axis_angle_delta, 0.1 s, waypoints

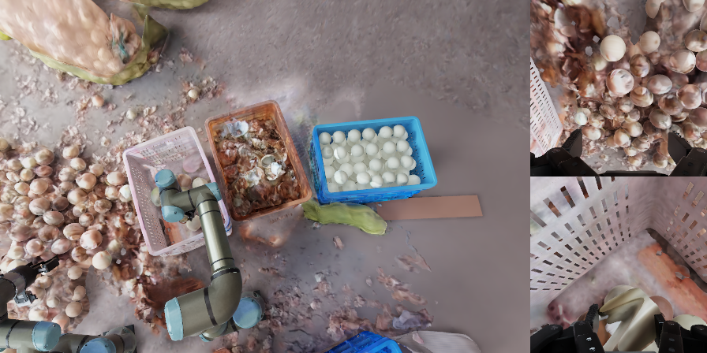R 465 -127 198, -28 3 -96, 50 86 -12, 54. L 374 360 419, 46 -1 -89, 0 100 -1, 88. Camera 110 -401 1612, 30 -9 -95, -25 -97 1

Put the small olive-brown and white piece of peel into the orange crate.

right position: 3.6 -5.2 7.9; rotation: 0.01 -0.97 0.23 2.3; gripper: 1.4
